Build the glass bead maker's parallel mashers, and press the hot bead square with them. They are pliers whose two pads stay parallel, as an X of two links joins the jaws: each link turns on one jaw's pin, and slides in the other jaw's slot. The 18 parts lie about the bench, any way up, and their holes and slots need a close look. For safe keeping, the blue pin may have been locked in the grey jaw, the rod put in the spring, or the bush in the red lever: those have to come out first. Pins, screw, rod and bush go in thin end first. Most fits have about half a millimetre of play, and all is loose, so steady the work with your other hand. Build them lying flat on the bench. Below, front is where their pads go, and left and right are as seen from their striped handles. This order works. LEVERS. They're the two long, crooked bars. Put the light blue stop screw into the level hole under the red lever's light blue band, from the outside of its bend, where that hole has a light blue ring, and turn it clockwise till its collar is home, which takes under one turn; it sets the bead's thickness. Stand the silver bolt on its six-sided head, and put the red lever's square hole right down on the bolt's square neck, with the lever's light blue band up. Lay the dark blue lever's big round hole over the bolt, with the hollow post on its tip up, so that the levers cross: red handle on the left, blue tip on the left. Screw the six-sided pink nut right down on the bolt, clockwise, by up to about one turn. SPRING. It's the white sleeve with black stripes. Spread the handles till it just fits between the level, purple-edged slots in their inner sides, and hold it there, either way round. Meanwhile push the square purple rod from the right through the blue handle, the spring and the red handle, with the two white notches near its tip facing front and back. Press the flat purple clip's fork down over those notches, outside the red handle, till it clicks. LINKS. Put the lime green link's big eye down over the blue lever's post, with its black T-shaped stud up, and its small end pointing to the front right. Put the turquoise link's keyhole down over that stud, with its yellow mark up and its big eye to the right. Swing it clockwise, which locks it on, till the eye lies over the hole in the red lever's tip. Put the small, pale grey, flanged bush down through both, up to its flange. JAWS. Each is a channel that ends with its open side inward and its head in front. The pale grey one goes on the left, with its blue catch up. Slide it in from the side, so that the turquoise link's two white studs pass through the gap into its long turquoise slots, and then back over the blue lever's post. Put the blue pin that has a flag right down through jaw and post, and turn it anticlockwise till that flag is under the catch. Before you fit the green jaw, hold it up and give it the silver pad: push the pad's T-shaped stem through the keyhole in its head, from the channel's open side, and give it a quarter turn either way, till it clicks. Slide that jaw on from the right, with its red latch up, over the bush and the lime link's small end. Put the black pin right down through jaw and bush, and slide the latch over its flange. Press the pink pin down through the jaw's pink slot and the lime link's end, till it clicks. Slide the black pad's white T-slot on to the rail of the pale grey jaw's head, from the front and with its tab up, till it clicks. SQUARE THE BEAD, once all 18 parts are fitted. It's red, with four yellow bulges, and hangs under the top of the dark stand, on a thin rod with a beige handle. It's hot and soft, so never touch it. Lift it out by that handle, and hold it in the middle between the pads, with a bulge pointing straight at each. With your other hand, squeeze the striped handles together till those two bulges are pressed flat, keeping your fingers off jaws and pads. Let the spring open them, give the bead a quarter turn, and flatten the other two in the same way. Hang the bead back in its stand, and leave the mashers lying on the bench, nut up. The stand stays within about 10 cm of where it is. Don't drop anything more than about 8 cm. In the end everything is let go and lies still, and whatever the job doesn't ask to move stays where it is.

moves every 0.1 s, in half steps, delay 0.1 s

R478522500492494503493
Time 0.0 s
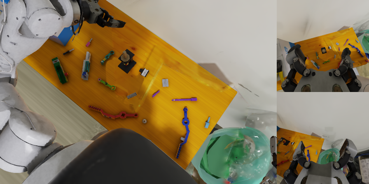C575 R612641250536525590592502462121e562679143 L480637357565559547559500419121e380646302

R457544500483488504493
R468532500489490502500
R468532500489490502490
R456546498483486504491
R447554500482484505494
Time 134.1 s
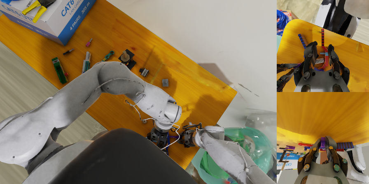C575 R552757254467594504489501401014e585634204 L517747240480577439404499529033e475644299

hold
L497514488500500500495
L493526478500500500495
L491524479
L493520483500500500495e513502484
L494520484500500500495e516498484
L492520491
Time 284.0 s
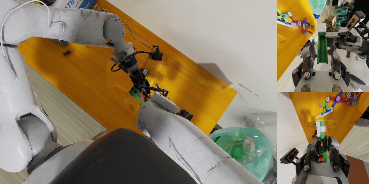C575 R514682285508596528445528421031e547575213 L505676295547550428521414454046e417596316

R513522508489528527490 L445496547513478513500
R510524508487526528490 L441504542517474515500
R510524508488526529490 L441506537518472517500
R513522508490528528490 L442504539518472517500
R510522508490528528490 L442506539520472515500
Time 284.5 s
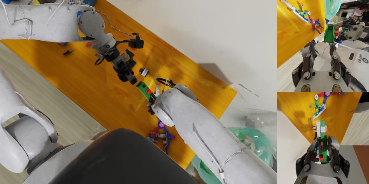C575 R516687286490598519424505435031e556582215 L491676306553566446543425449046e400591309

R508522509488528529490 L441508537520472515500e423504457
R509522511490528528490 L440510536521476517500e432506456
R511522509489526527490 L444512538522478514500
R506514506494516516490 L465506523514486507500
R506514506494518516490 L462510523516488509500
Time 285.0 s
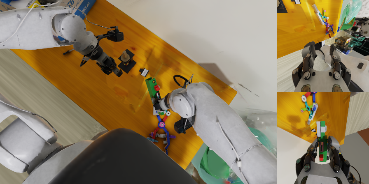C575 R519692288472595514413481454031e564591216 L476680316551581471563442448046e385589299

R504516507493524522490 L447520533522484514500
R509514506494518516490 L461516524517488510500
R507512507494518516490 L460518522517490510495
R506514508495524521490 L447524533524488515495
R507514507496518515490 L458518523518490512500
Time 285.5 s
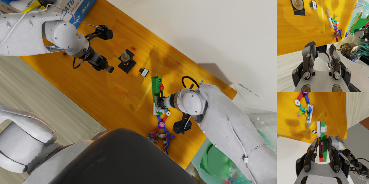C575 R520695290460590515411465471031e569597216 L466684323544589491574458447043e383584292

R506514506496518515490 L458520521517492510500
R506514508493526519490 L447530533526490514500
R509514506496520515490 L455524523519492511500
R507514507496520515490e522530490 L457524519517496510500e494498492
R506514508495524518490 L448532530523496513500e497500495
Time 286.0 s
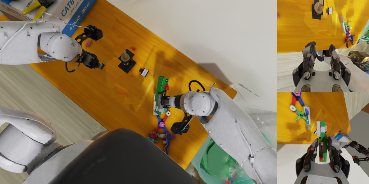C575 R522699291451585518413452489031e574604214 L455690330535593511581476446041e384579288

R503510508496520515490 L457528522519496511500
R504510507496520515490 L456530520519498511500
R505510511497526517490 L447536528525498512500
R508512509497522514490 L451534521519498511500
R504510507496520515490 L453536520518502512500
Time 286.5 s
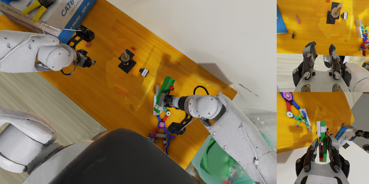C575 R524702293444579525420441509031e579610211 L444697337525591532583496445041e384579288

R506512508496524515490 L447540526522504512500
R506512508496522512490 L452540518518502509500
R504510507496522512490 L452542518517502510500
R504510509496526515490 L449544525521506513500
R504510507496522512490 L451542521518506512500
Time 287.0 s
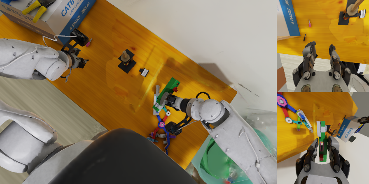C575 R526706295441574533431433527031e582616208 L432705345519585549580515442041e385583293

R504512507496522512490 L450544519517506510500
R504510509494524513490e513528484 L446546524520510508500
R504512507496522512490 L447548521518508509500
R503510508497522514490 L446550520517508510495e480554516
R504510507496524512490 L450552522516512509495
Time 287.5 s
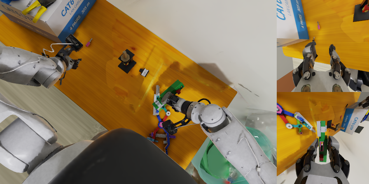C575 R528709296442569542446428543031e584622205 L421715352517576563573533440040e383593299

R506510508495524511490 L443554523516512509500
R504510507495524511490 L445554525517514510500
R504510507495524511490 L445556522516514509500
R504510507494524513490 L446556524516514509500
R503506505498514508490 L464536515509508506500
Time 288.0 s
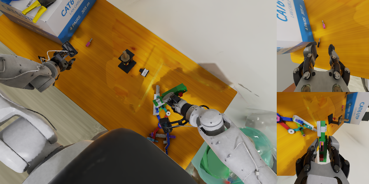C575 R530712298445566551464426557031e586626202 L409728358521567571561547437037e377608301

R503506505497514507490 L467536515508508504500
R504508507496520508490 L465544523512518507500
R504510507494522509490 L448556523513518508500
R502506503497514507490 L465536516508508504500
R503506505497516507490 L465536516508508504500
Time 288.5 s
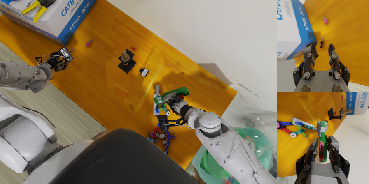C575 R531715299449565557478427564031e587630200 L401738363527562574550556434037e372623298

R506508508496522508490 L465544523513518506500
R504510507494522509490 L449554525514516507500
R502506503497514507490 L466534518508508504500
R504508507496520508490e503522491 L468532521508510504500
R508512509491530511490 L465542526513518506500
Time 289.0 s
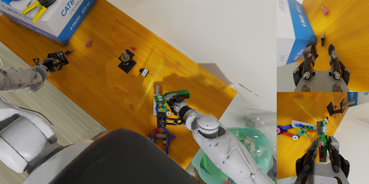C575 R533718300455564562493428570031e587633199 L393748368534557575539564433037e369637292

R503510505494520509490 L466534518511508505500
R503510505494522509490 L483514507
R511514509491532511490
R508518509490536514490
R507518510490536514490
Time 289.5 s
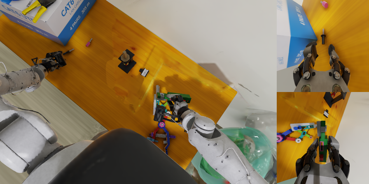C575 R536722301466566567518435574031e587639198 L388753371537554576534568435037e369647289

R506518508489534512490
R504518509489534512490
R504518509487534513490e491534504
R506518508487534513490e489534505
R507518510488534515490
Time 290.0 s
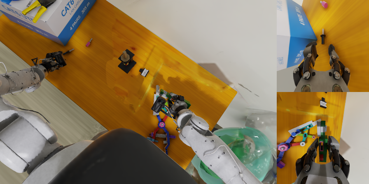C575 R539727303480570568549447569031e585645199 L388753371537554576534568435037e369647289

R506520508486534514490
R507518510486534514490
R505516511487534513490
R507518510487534513490
R506520508486532514490
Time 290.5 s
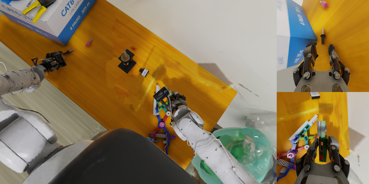C575 R542732305492577564575462555031e582651202 L388753371537554576534568435037e369647289

R508520509486534514490
R507518510486534514490
R504518509484532516490
R507518510484532516490e476528518
R508518509486534514490e475528519
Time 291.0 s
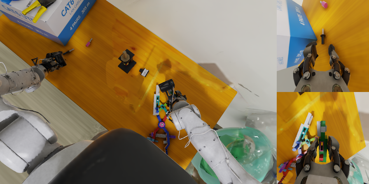C575 R545738306499584554592479533031e578656207 L388753371537554576534568435037e369647289

R504520507484534516490
R503518508485530513490
R504512509488526511490
R502510506491520511490
R499506503494510506490
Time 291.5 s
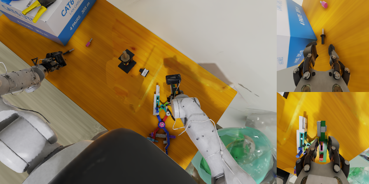C575 R547742308503590543599493509031e572661212 L388753371537554576534568435037e369647289

R499506503494510506490
R498508504493516507490
R501508504491518508490
R498508504491516508490
R499504503495510503490
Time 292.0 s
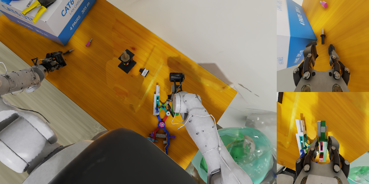C575 R548744308502593537600499496031e569662214 L388753371537554576534568435037e369647289

R496500501
R494498502
R496498501
R496498501
R494498499
R496498501
hold
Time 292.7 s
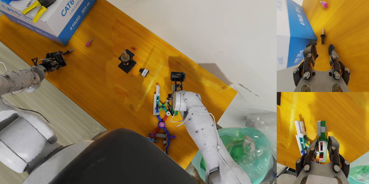C575 R548745308503594535600500493031e568663215 L388753371537554576534568435037e369647289

hold
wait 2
R503514498498500501490
R507526496497500502490
R507528496496502501490
R503524498
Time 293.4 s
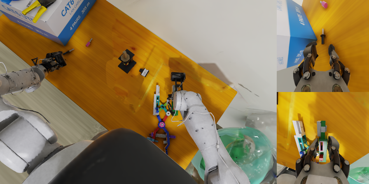C575 R549747308502594534600501493031e567663216 L388753371537554576534568435037e369647289

R499520498
R499518498
R499516498
R499514498
R501510497
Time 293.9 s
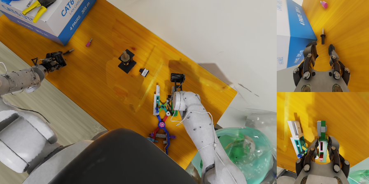C575 R549751308502594533600501493031e566665217 L388753371537554576534568435037e369647289

R497510499
R493510500
R494508499
R499504498
hold
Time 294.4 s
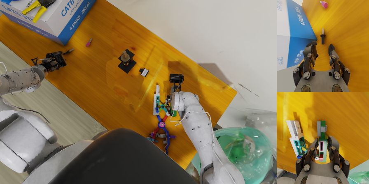C575 R548753308502594533600501493031e565665217 L388753371537554576534568435037e369647289

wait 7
R496502501
R488502501500498500490
R483502499
R478502500
R478502500
R478502500
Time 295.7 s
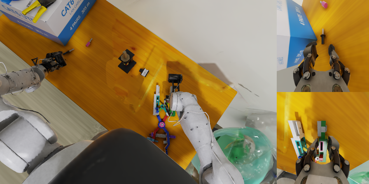C575 R546753308502594534600500493030e564666217 L388753371537554576534568435037e369647289

R483502499
R483502499
R483502499
R483502499
R489502498
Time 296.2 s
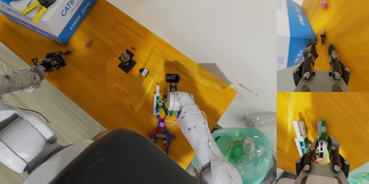C575 R543753309502594534600500493030e563666218 L388753371537554576534568435037e369647289

R493502497
R493502497
R496502498
R496502498
R496502498
R496502498
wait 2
R499502498500500500514 L507510514498500501489
L513520527498498501489
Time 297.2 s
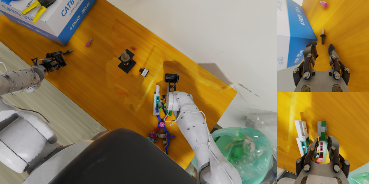C575 R542753309502594533600500494031e563666218 L389754371537554575533568435035e370648289

R499496498500500500512 L517518532500498500488
R502488503 L513516527502500499494
R505490504 L507508517
R507486500 L502502506500498500479
R508480497 L501500502500500500479
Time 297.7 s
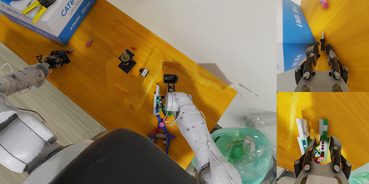C575 R541753308501594533600500494044e563666218 L391757376537554576534568435016e373654289

R507478500 L500500500500500500491
R507480500 L498500501500500500491
R506480501 L500500500500500500491
R506482501
R507482503
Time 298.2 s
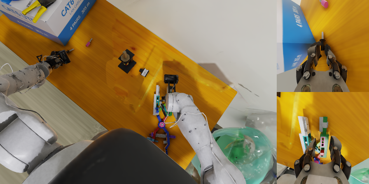C575 R541750306501595533600500494044e565665216 L391757376537554576534568435011e373654289

R508484502
R507488503
R505492504
R506494506
R508494504
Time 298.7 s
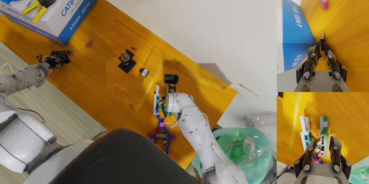C575 R541748306501594533600500494044e566664216 L391757376537554576534568435011e373654289

R506494506
R505496504
R501498502
R503498501
hold
hold
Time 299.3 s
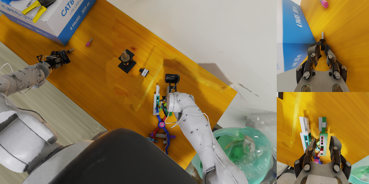C575 R542747306502594533600500494044e567664216 L391757376537554576534568435011e372653289

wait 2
R503492483496484498500 L503472498499498498491
R508486466494468494500 L508444494499498496491
R517486457493466493500 L527446479497494485491
R514486457493466493500 L546464462495488474491
R510490472497478495500 L540484463496492479491
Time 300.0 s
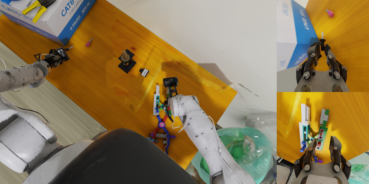C575 R543744300498596529599498515044e572660213 L395748374537551577543565437011e370644291

R510490472497478495500 L538484467496492479491
R510490462494470494500 L544476465497488473491
R512492471494478494500 L539482472497494481491
R513492472494478494505 L538484470496492479491
R510488464494470494505 L547474466495486472491
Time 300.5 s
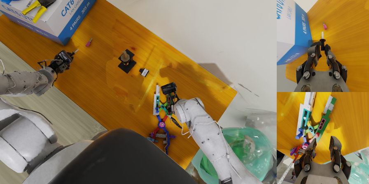C575 R545741293495597525593495537045e577656209 L405744366540546579560552439011e368640291

R513492472497480495500e514494481 L540482470497492481491
R512490471497478495500e514496481 L539482472497492481491
R509488463494470494500 L545474467497486473491
R511490473495480496500 L540482470497492478491
R510492472495478496500 L539484469496492479491
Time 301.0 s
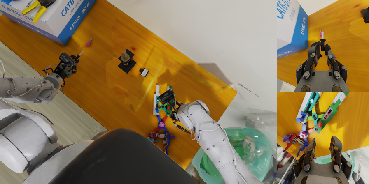C575 R547738285494598520582494557048e581652205 L416738358541540582576535445011e368638290

R510490462494470494500 L546478464494486473491
R512492471496480493500 L542482469496490479491
R511490473496480493500 L540484470494490480491
R510488464494470494500 L549480465492486474491
R512492471495478496500 L542484469494490477491e491516479
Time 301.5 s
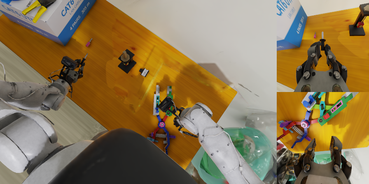C575 R549736278493599514566494575048e583649202 L426733350540535585586517453011e367640289

R512492471497478495500 L540484470493490478491e492520477
R512488463494470494500 L547482466491486475491
R510492472495478496500 L542484472494490480491
R511490473496478493500 L542484472491488479491
R512488463496470493500 L550482467488484475491
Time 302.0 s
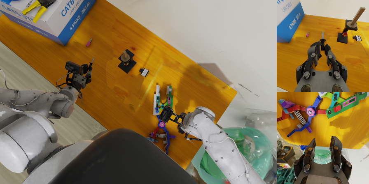C575 R551733270494599509548495588048e586645198 L437730342538534586592497461011e365645283

R510492472497478495500 L544484473491490479491
R510492472495480496505 L543484474489490481491
R510488464494470494505 L551482468486486476491
R511490473497478495500 L544484475489490481491
R510492472495478496500 L542486477488488482491
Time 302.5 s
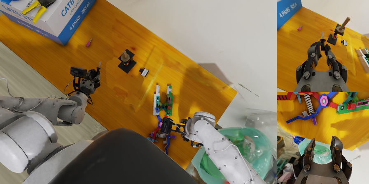C575 R553730262497600504526497597052e588641194 L448726334535536587593476473011e366653277

R512488463494470494500 L552486470483484478491
R508492473497480495500 L544488475488490482491
R502498489499494498500 L544490475486490483491
R501502497e500482507 L551492465479488480491
Re499476510 L544488473486492483491
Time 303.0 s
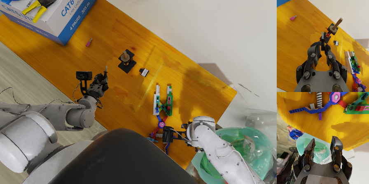C575 R554728257499600500511500599053e589639191 L459724327531543585590459488011e368662271

R504500499 L544490475484490484491
L553494467478488481491
L545490474484492484491
L545492474483492485491
Re499474513 L555496468474488483491
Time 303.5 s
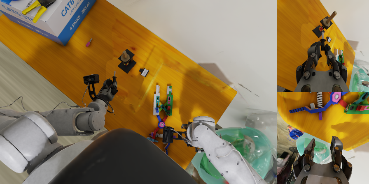C575 R555728257499600500511500599053e589637192 L471722320530551580584446503011e374672263

Re499472513 L545492477481492486491
R504498499 L547492476481494486491
L555498468473492485491
L543494478481492486491
Re498478511 L545490482483494490491
